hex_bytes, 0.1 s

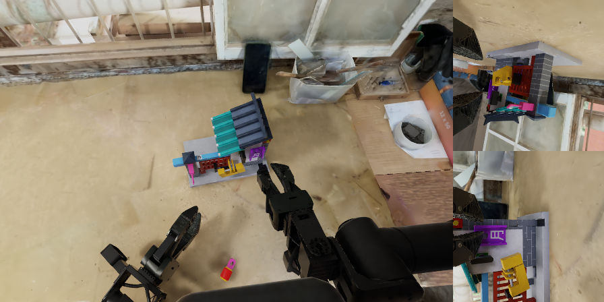R 104 579 215, -17 50 85, -98 -1 -19, 14. L -70 637 114, 55 10 83, -6 -98 16, 45. Camera 718, 0 91 40, 100 0 0

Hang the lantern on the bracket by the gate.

800800800800800800D847F38017EC7E27C27FFC90
